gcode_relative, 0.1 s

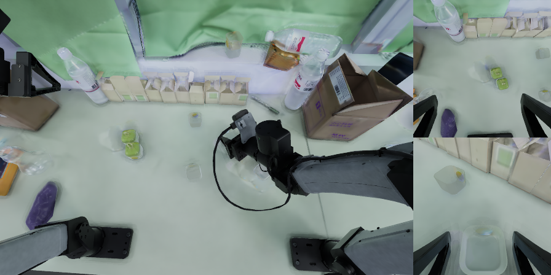R 325 -56 37, 67 55 -50, 64 -77 1, 71. L 270 350 303, 47 -2 -88, -1 -100 2, 98. Camera 51 1 548, 45 4 -89, 5 -100 -2

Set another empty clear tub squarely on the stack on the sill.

T1 G91 G1 X0.0 Y-0.5 Z-0.3 A0.0 B0.0 C0.0 S71.8
T2 G91 G1 X0.0 Y0.0 Z0.0 A0.0 B0.0 C0.0 S98.2
